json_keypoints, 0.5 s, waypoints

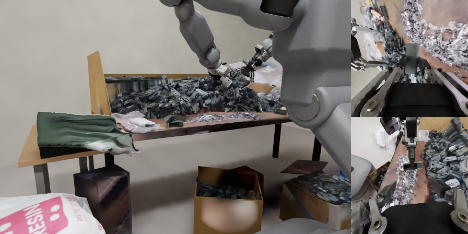R 513 -80 199, 16 66 -73, 87 25 42, 88. L 515 1 162, 44 -66 -61, 7 70 -71, 29. Camera -499 775 262, 89 -41 -20, -42 -91 0
{"right": {"points": [494.6, -159.6, 286.8, 466.3, -93.7, 176.6, 560.4, -66.4, 221.3]}, "left": {"points": [462.6, 80.5, 234.9, 517.0, 18.2, 144.6, 513.7, -15.9, 179.3]}}

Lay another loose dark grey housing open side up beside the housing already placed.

{"right": {"points": [494.3, -140.1, 277.2, 464.2, -69.9, 170.0, 559.6, -45.0, 213.9]}, "left": {"points": [462.0, 66.8, 228.6, 517.4, -8.8, 152.9, 514.5, -22.5, 167.2]}}
